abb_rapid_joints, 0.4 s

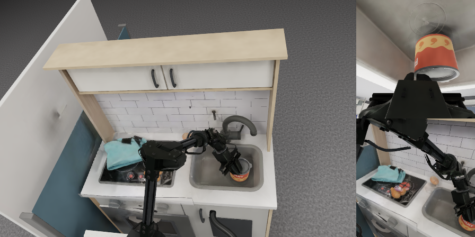R joints -25 32 7 -39 64 -63, 278 -231 21, -33 -47 -82, 85 -53 -4, 5. Camera -210 -242 855, 64 21 -74, 11 -98 -18
MoveAbsJ [-25.2,31.9,7.1,-38.6,63.9,-62.7], vmax, fine, tool0;
g_MoveTo 4.5;

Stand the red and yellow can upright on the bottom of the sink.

MoveAbsJ [-24.8,33.3,7.5,-41.2,63.9,-60.2], vmax, fine, tool0;
g_MoveTo 0.0;
